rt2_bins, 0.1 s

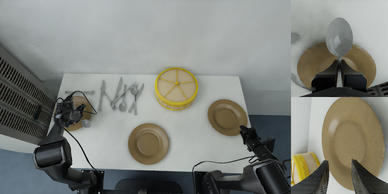R 247 -488 102, 81 10 -57, -54 -23 -81, 28. L 316 399 70, 10 13 -99, -84 54 -2, 6. Camera 12 -1 990, 43 2 -90, 1 -100 -2

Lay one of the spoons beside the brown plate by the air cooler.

0 128 128 128 128 128 128 183 118 133 128 128 127 143 255
